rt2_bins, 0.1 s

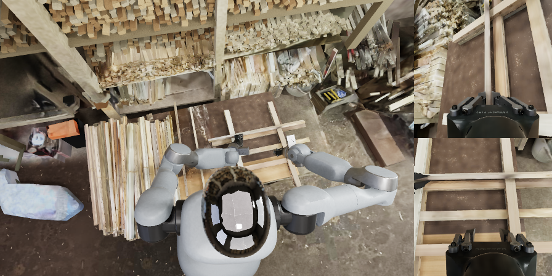R 369 -358 141, 34 5 -94, 13 -99 0, 48. L 496 -174 71, 63 -37 -68, -76 -12 -64, 12. Camera -37 49 1579, 33 0 -94, -5 -100 -1

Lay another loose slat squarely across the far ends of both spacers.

0 128 128 128 128 128 128 135 128 128 128 128 128 128 255
